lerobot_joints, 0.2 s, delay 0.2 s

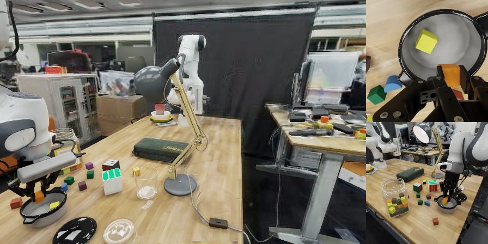R joints -18 23 33 -158 -11 179 -63, 347 176 79, -3 21 -98, -100 8 4, 26. Camera 144 -467 493, 84 46 -30, 48 -88 2
{"j1.pos": -18.2, "j2.pos": 23.0, "j3.pos": 33.4, "j4.pos": -158.0, "j5.pos": -10.6, "j6.pos": 179.0, "j7.pos": -63.5, "grip.pos": 30}

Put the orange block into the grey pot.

{"j1.pos": -9.8, "j2.pos": 29.7, "j3.pos": 24.3, "j4.pos": -155.8, "j5.pos": -12.8, "j6.pos": 186.4, "j7.pos": -67.8, "grip.pos": 0}
